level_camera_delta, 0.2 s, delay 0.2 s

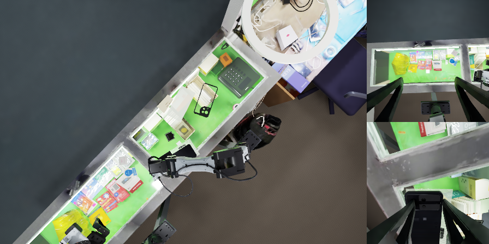R -77 1297 -152, -13 99 -10, -54 1 84, 56. L -365 1010 -372, -36 87 35, 71 1 71, 98. Camera 1321, 0 100 4, 100 0 0

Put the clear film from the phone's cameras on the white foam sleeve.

R499500500501500500471 L500500500500500500501
